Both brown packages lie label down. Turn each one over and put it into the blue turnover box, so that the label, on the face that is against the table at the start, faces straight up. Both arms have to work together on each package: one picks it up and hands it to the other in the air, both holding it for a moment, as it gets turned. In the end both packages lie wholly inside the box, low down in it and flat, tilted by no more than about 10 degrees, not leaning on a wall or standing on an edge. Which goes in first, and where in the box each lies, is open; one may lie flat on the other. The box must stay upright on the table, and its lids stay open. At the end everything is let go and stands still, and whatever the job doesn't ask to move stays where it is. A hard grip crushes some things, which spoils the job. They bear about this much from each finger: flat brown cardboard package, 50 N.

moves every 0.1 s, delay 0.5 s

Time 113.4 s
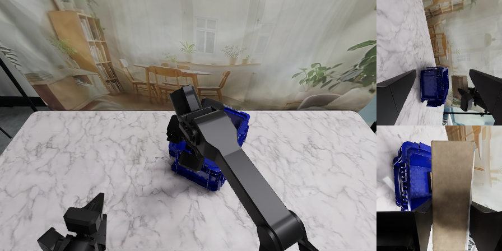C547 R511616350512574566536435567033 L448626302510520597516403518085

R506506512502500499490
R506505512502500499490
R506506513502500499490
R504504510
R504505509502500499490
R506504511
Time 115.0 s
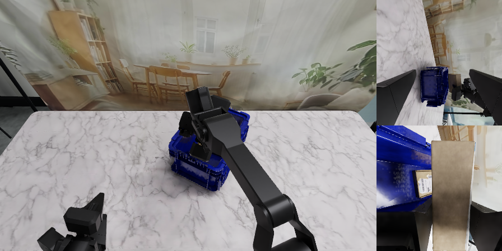C547 R519623366516568572534428561033 L448626302510520597516403518085

R506506512502499499490
R504504509
R505506509501500499490
R505507510502500499490
R505508511
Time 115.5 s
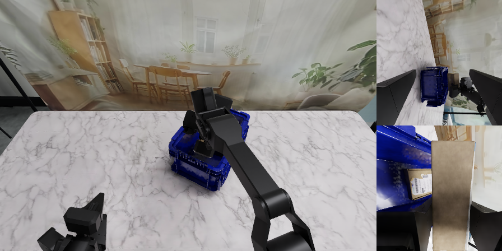C547 R522626372517566574532426559033 L448626302510520597516403518085

R506508511501500499490
R506508511501500499490
R505507511502500499490
R503509508
R502512506499500500490
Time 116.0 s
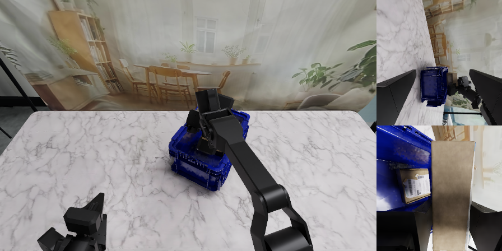C547 R525629377517563576531424557033 L448626302510520597516403518085

R502515505
R501514504
R502514503499500501490
R501510503
R500507502
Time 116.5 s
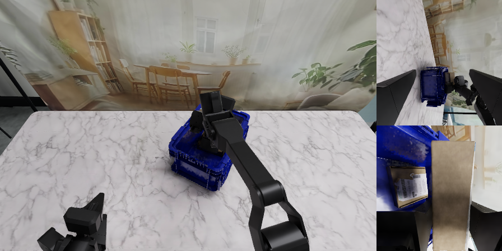C547 R527634381518562576530423556033 L448626302510520597516403518085

R501508502499500500490
R501509502
R500508502498500501490
R500508502
R500507502
